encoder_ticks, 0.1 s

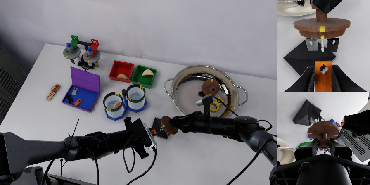R joints 5 99 -45 79 57 -82, 299 -86 113, 15 84 -52, -61 49 63, 26. L joints -50 89 -32 4 -17 -4, 239 -7 101, 48 -63 -61, -80 -60 0, 17. Camera 22 -10 796, 47 10 -88, 20 -98 0
2101,3175,1538,2945,2691,1112,26,1481,3060,1682,2096,1852,2003,17

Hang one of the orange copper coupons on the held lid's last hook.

2101,3175,1538,2945,2691,1112,0,1473,3066,1677,2040,1851,2057,11
